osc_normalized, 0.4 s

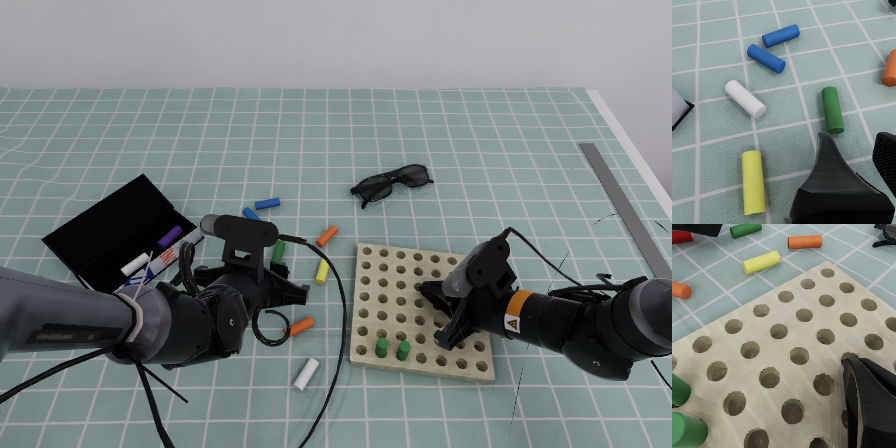R 331 -113 25, 58 60 -55, 72 -70 -1, 0. L 363 112 35, 74 -17 -65, -22 -98 1, 30. Camera 25 32 554, 63 -2 -78, -2 -100 2

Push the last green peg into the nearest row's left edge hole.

[0.002, 0.000, 0.000, 0.000, 0.000, 0.000, 1.00, 0.113, -0.028, -0.146, 0.026, 0.022, 0.012, 0.38]
